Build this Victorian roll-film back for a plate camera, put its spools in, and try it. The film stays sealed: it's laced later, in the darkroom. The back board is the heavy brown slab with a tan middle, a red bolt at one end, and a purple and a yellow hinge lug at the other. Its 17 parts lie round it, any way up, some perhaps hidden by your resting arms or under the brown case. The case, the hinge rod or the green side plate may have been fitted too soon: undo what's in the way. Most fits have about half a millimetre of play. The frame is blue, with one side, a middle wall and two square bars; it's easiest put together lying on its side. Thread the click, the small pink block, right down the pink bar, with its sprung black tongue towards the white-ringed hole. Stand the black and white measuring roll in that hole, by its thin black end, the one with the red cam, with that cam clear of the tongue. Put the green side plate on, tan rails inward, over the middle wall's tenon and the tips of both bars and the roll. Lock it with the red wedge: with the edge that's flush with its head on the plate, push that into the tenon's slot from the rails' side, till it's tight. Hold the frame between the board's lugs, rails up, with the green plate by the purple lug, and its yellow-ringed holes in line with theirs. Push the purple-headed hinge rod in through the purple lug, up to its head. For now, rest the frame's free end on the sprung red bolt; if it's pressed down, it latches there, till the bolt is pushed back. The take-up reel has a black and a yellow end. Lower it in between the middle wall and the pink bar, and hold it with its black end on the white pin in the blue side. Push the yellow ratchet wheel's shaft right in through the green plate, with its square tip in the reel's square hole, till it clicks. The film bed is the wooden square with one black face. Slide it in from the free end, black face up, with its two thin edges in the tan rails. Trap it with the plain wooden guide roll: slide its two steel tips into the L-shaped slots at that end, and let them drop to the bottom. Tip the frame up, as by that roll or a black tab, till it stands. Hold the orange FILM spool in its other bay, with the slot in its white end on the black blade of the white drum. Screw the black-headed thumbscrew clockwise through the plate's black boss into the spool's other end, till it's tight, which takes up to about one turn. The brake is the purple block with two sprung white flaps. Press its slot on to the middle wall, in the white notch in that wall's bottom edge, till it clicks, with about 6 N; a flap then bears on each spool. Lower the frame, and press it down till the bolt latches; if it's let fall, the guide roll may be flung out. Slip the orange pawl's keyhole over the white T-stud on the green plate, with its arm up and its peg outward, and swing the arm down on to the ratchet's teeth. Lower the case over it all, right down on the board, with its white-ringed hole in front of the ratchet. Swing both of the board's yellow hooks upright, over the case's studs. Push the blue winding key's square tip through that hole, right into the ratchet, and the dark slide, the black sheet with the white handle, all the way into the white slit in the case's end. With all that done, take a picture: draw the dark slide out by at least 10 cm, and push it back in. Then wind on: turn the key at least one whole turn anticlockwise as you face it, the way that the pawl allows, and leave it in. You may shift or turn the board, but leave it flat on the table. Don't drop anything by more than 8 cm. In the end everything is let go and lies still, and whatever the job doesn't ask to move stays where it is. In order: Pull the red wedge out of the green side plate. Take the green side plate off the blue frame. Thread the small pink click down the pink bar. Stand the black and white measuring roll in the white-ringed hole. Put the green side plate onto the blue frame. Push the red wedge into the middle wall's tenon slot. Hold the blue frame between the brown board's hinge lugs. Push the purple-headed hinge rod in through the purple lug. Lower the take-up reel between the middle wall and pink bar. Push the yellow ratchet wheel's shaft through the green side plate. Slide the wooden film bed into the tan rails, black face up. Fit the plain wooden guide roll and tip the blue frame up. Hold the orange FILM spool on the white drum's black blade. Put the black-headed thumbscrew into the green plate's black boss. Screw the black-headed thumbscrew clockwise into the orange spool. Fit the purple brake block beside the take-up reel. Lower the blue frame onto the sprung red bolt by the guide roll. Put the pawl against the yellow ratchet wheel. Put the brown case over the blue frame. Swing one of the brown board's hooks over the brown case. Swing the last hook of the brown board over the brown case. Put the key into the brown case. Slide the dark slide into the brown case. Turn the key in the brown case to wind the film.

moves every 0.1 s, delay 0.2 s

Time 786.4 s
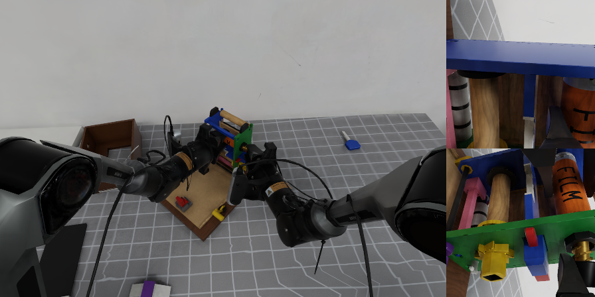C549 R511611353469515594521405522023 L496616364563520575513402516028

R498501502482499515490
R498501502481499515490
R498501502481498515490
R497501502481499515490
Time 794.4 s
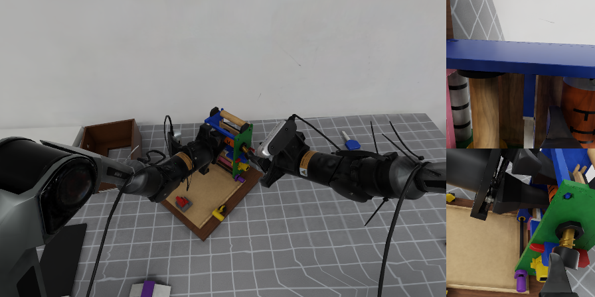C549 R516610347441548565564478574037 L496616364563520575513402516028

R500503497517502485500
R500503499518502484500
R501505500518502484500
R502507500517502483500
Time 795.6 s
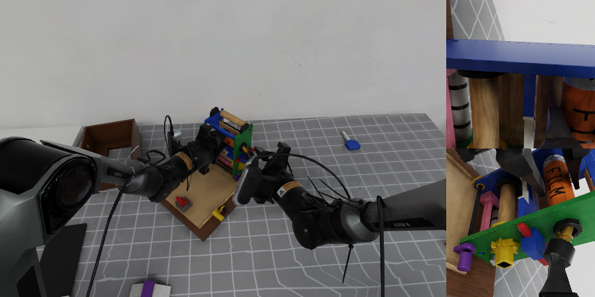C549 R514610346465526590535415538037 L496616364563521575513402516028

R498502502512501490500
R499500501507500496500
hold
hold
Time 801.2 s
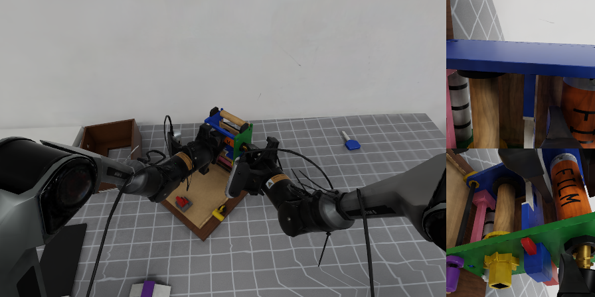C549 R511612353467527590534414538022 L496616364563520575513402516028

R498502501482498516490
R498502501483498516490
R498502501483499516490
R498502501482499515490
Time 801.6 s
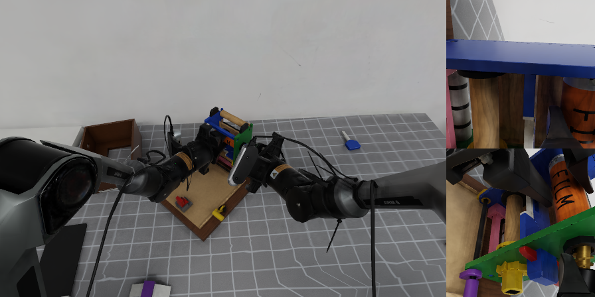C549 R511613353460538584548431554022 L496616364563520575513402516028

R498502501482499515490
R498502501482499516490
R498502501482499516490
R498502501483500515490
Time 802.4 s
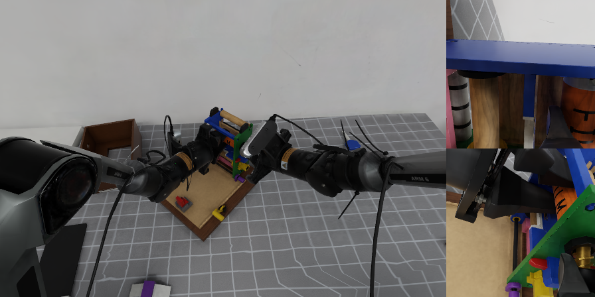C549 R511614353445551566564475573022 L496616364563520575513402516028

R498502501483499515490
R498502501482499516490
R497502500481499516490
R497502500481499517490
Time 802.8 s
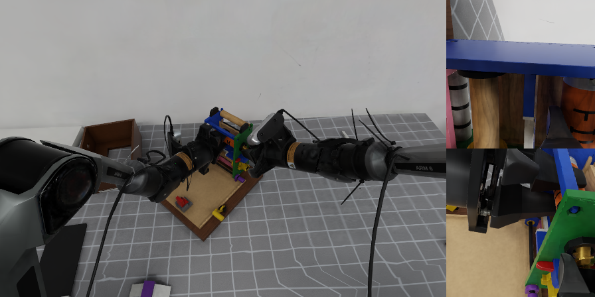C549 R511615353437553557565497576022 L496616364563520575513402516028

R498502501481500517490
R497502501480500517490
R497502501480499517490
R497502501480500517490
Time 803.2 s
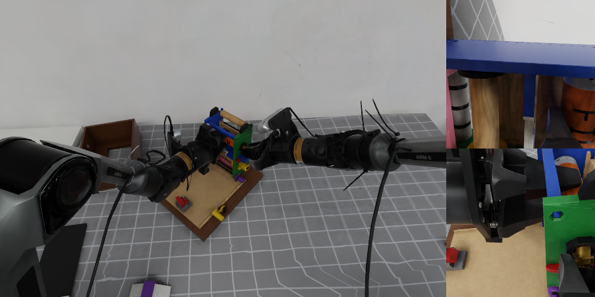C549 R510616352428551546563523574022 L496616364563520575513402516028

R497501500480500517490
R497501501480500517490
R497501501480499517490
R497501500480499517490
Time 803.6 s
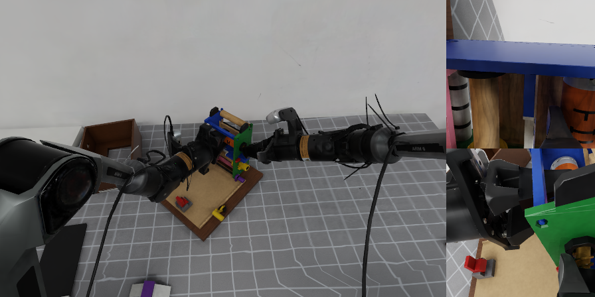C549 R510616352419546536557548567022 L496616364563520575513402516028

R497501500480500516490
R497501500481500516490
R497501501481499516490
R497501500480499517490
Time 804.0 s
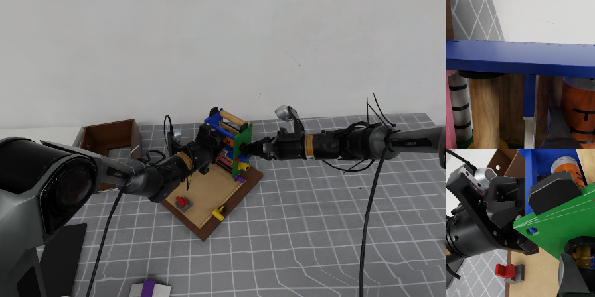C549 R509616351412538527547570554022 L496616364563520575513402516028

R497501500480499517490
R497502501486500511490
R498502501492500506490
R498502501497500503490
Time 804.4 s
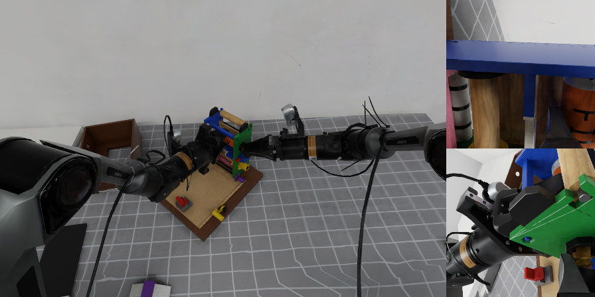C549 R509616351406527520533586539022 L496616364563520575513402516028

R498502501
R498502501
R498502501
R498502501
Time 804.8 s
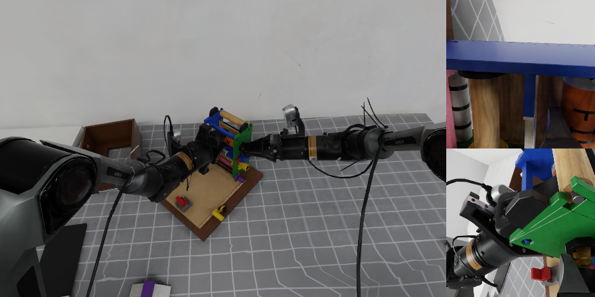C549 R509616351405525519531588536022 L496616364563520575513402516028

R498502501
R498502501
R498502501
R500500501
R501498501500500500490
R501498501500500500520
R500499501500500500520
R500499500500500500515
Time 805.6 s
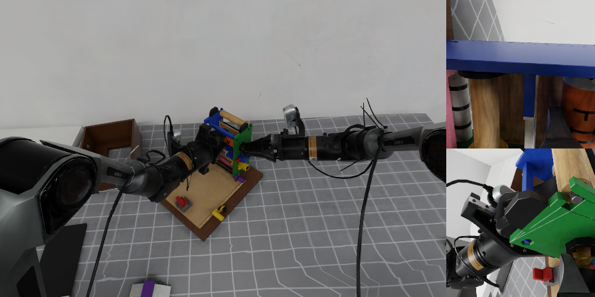C549 R509616351405524519530589535023 L496616364563520575513402516028

hold
R500501498
R500501498
R500501498
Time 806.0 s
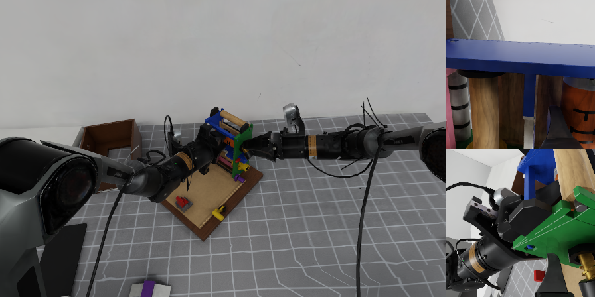C549 R508616351405524519529589535040 L496616364563520575513402516028

R500501498
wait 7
R507498499
R514497498
R516497497506500496500
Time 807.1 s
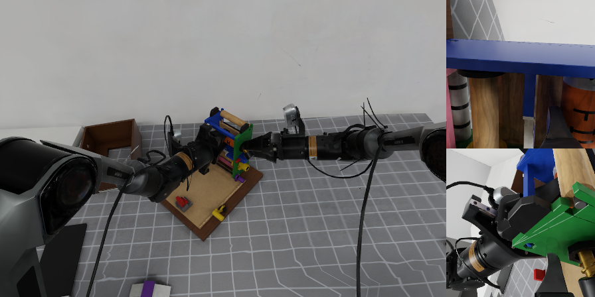C549 R509616351405524519529589535040 L496616364563520575513402516028

R516497496511500493500
R510499496516500490500
R505502497518501488500
R503504499520502487500
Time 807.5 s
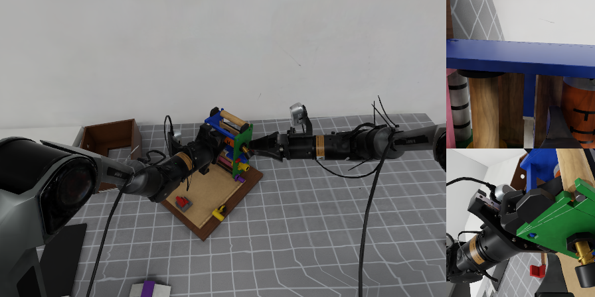C549 R512614350406526521533585541040 L496616364563520575513402516028

R501503500520503487500
R499502501520503488500
R499501501520503488500
R500501501520503488500
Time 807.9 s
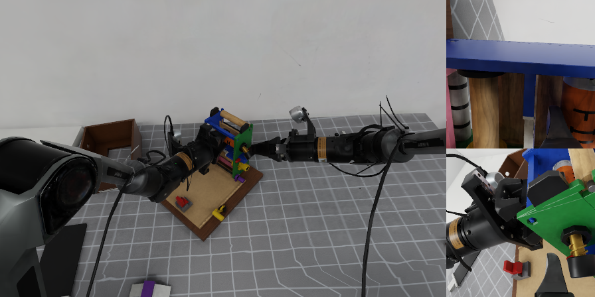C549 R514614350410533529544569558040 L496616364563520575513402516028

R500501501520503487500
R500501501520503487500
R500501501520503487500
R501501501519503487500
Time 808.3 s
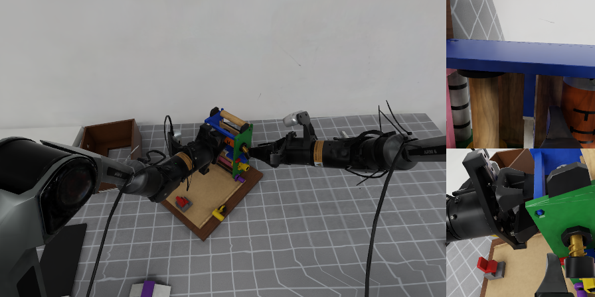C549 R514614350416537539553547570040 L496616364563520575513402516028

R501501501519503487500
R501501501519503488500
R500501500520502488500
R500501500520502487500
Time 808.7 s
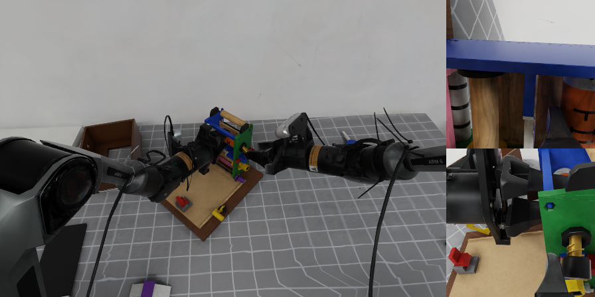C549 R514613350422539549560522577040 L496616364563520575513402516028

R501501500520503487500
R502501500519503486500
R503502500519503486500
R502501500519503487500
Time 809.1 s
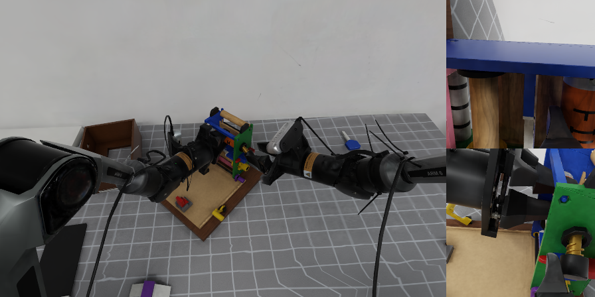C549 R514613350428537559562495578040 L496616364563520575513402516028

R502501500519503487500
R501498500520503488500
R500497501520503489500
R500498501514502493500
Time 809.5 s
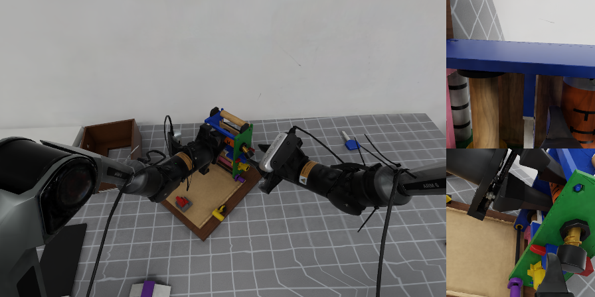C549 R515613349436535568561469573040 L496616364563520575513402516028

R500500502507501497500
hold
R500502501
R500502501
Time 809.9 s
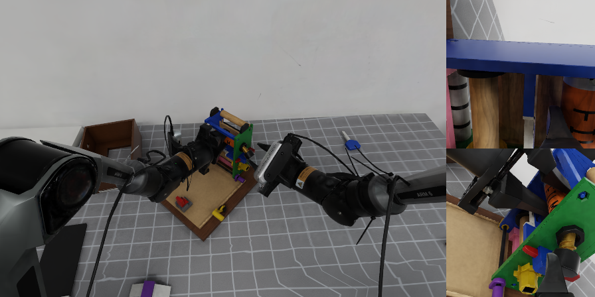C549 R515611349439529574558453566040 L496616364563520575513402516028

R500502501
R500502501
hold
hold
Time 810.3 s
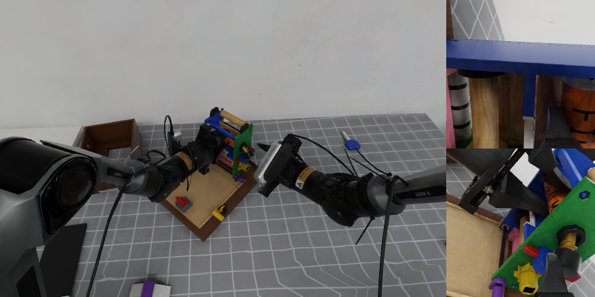C549 R515612349439529574558453566040 L496616364563520575513402516028

hold
hold
R498501502
R497502505499502500500
R496502506
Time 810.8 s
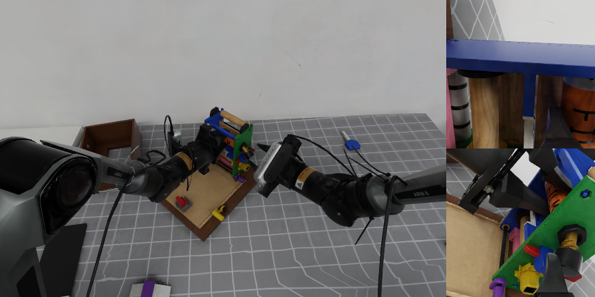C549 R514612349439529574558453566040 L496616364563520575513402516028

R495500508
R494501507
R494502506
R494502507
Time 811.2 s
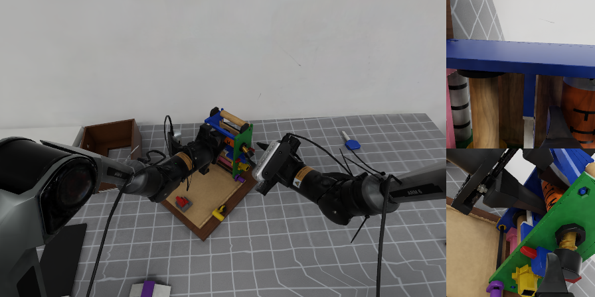C549 R514613351440529575560454565040 L496616364563520575513402516028

R493502508
R494502507
R495502506
R495502505
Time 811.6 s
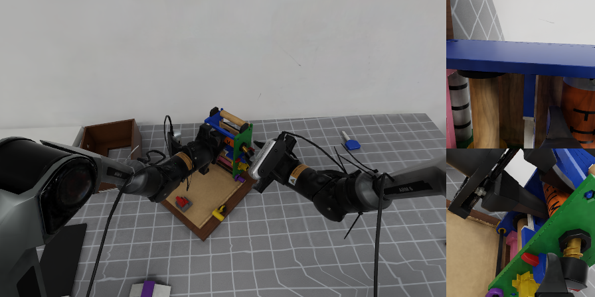C549 R512613353440529575560454565040 L496616364563521575513402516028

R496501503
R497501502
R497501501
R498500501
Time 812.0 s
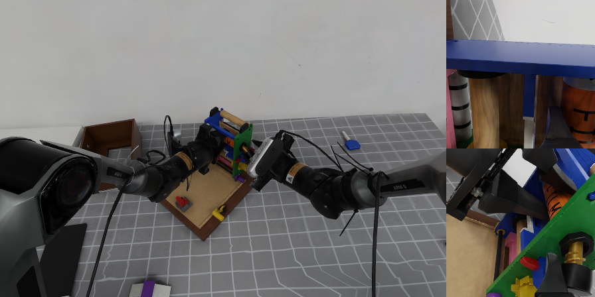C549 R512614354441529575560454565040 L496616364563521575513402516028

R498500501
R498500501
R498500501
hold
hold
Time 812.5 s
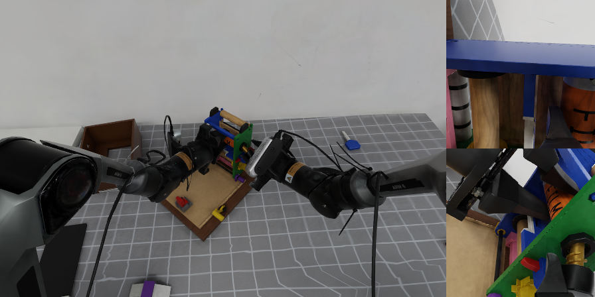C549 R511614354441529575560454566040 L496616364563521575513402516028

R500500500500500500460
R500500500500500500460
R500500500500500500476
R500500500500500500478
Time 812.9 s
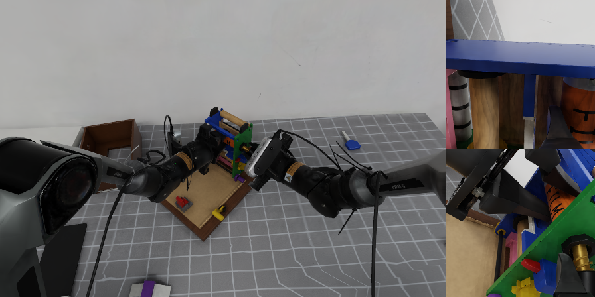C549 R511614354441530575560454566024 L496616364563521575513402516028

R500500500500500500478
R500500500500500500478
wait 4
R499500500494500506490
R499499501489500511490
R498499501484499515490
R497499501482498516490
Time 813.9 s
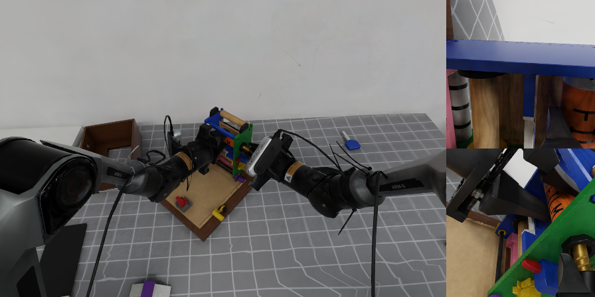C549 R511614354440530574562458566022 L496616364563521575513402516028

R497499501481498516490
R497499501481499517490
R497499501481499517490
R497499501481499517490
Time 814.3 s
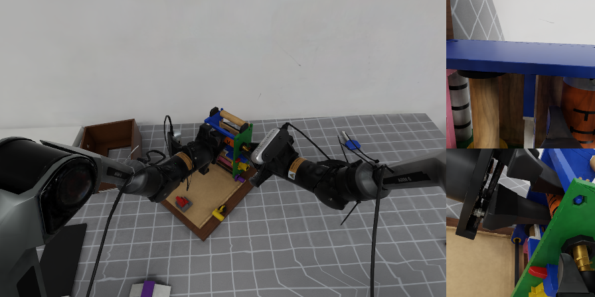C549 R511615354434533568566481573022 L496616364563521575513402516028

R498499501481499517490
R498499502481499517490
R498499501481499518490
R498499501481499518490
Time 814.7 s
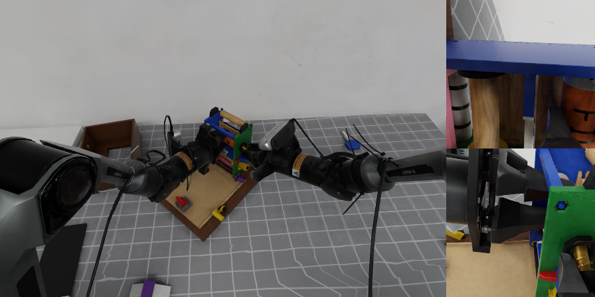C549 R510616353428535561567508574022 L496616364563521575513402516028

R498498502481499518490
R498498502481499518490
R498499502482499518490
R498499502482499517490
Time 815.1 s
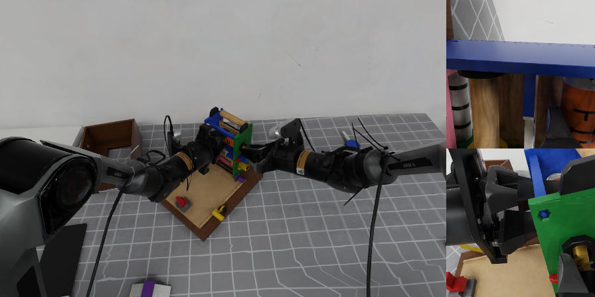C549 R510617353422533553563536569022 L496616364563521575513402516028

R498498502481499517490
R498498502481499517490
R498498502481499517490
R498498502481500517490
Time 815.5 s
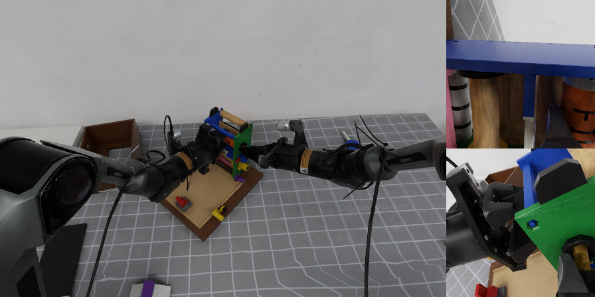C549 R509617352416528546553560560022 L496616364563521575513402516028

R498498502481500517490
R499499503481500517490
R499498503482499517490
R499499503482499517490
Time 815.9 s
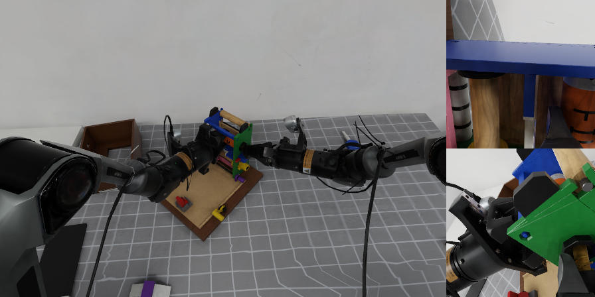C549 R508617351412522541541580545022 L496616364563520575513402516028

R499499503487500511490
R499499503493501506490
R500499504497501502490
R500500504
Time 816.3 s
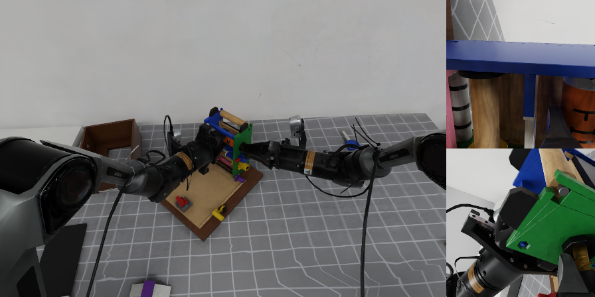C549 R508617351408515537527591530022 L496616364563520575513402516028

R500499504
R500499504
R500500504
R500500504
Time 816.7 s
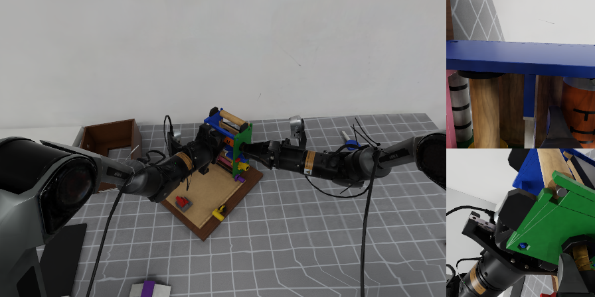C549 R508617351408514537526592529022 L496616364563520575513402516028

R500499502
R500499499501500501490
R500499500507500495490
R500499500513500490490
R501500500517500486490
R501500500518501484490
R501500500519501484490
R501500500519502484490
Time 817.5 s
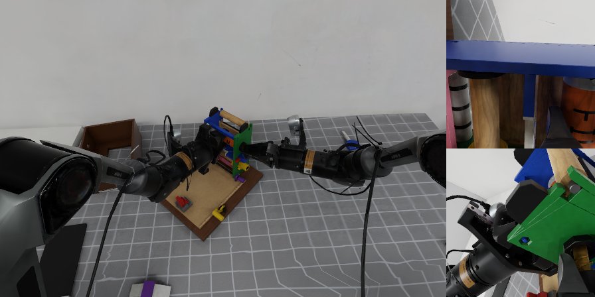C549 R508617351410518539534585541022 L496616364563520575513402516028

R502500501519502484490
R502500501519502483490
R502500501518501483490
R502500501518501483490
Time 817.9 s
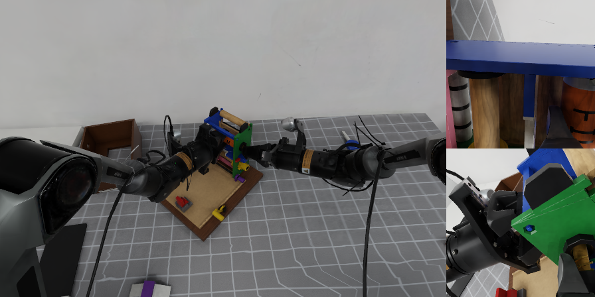C549 R508617352414525544548567557022 L496616364563520575513402516028

R502500501519501484490
R502500501519502484490
R502500501519502484490
R502500502519502484490
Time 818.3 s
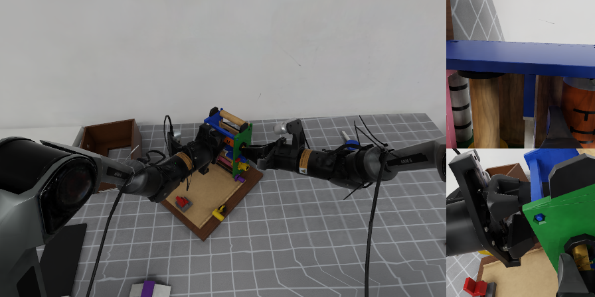C549 R509617352419531549558544569022 L496616364563520575513402516028

R502499502519501483490
R502499501519501483490
R502499501519501483490
R502499501519501483490
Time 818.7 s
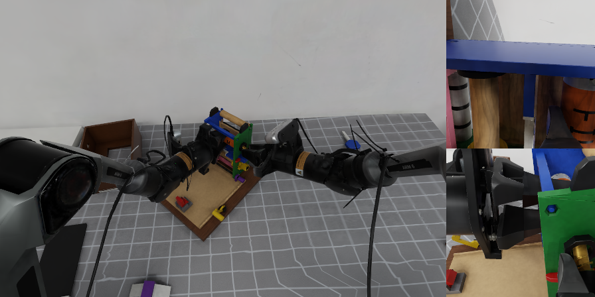C549 R510616353425533557564518574022 L496616364563520575513402516028

R502499501519501484490
R502499501519501484490
R502498501520501483490
R502499501520501483490
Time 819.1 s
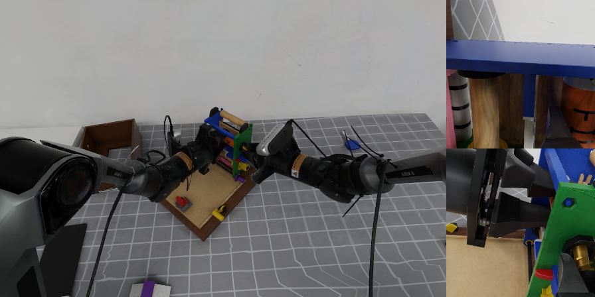C549 R510615354431534564566491575022 L496616364563520575513402516028

R501499501514500488520
R501499500507500494520
R500499500503500498516
hold
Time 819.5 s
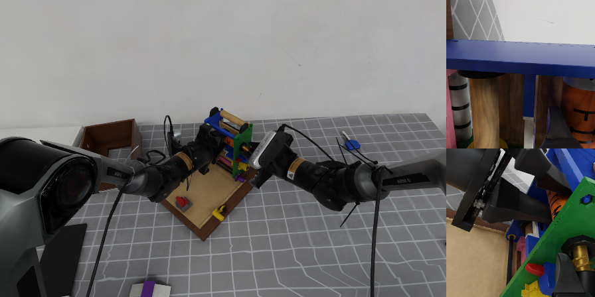C549 R511614354437532570562467571033 L496616364563520575513402516028

hold
hold
hold
R503499497
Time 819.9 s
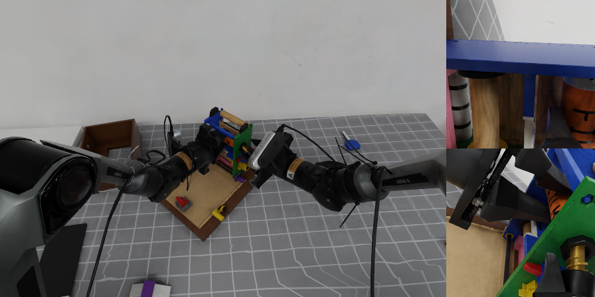C549 R511614354437532571562465570042 L496616364563520575513402516028

R505500496
R507500494
R507499494
R508497494
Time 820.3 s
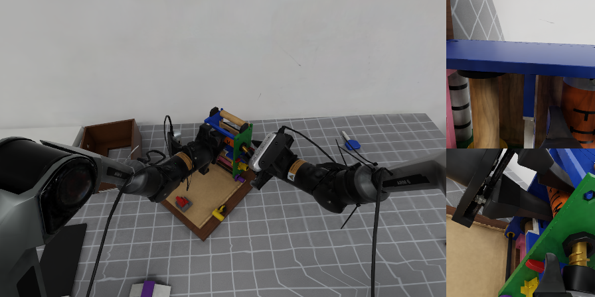C549 R511615353437532571562465571042 L496616364563520575513402516028

R508495495
R506495497
R504495499
R503495500
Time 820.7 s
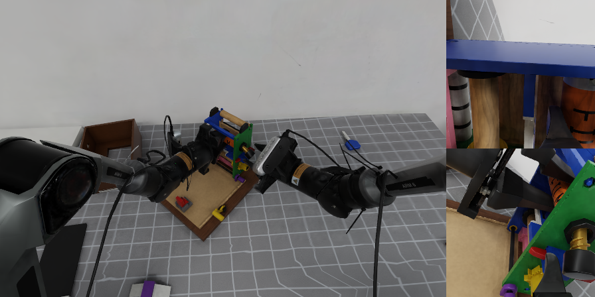C549 R513616351437532571562466571042 L496616364563520575513402516028

R503496500
R502496500
R502496500
R501497499
R501498499
